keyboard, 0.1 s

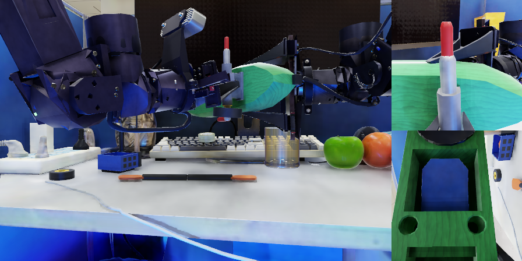R 87 -48 506, -97 2 25, 0 100 -9, 76. L 51 -51 464, 80 -13 58, 58 -6 -82, 15. Camera 111, 0 4 100, 100 0 0

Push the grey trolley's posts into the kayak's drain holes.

R> x41 L> a3 s1 x15
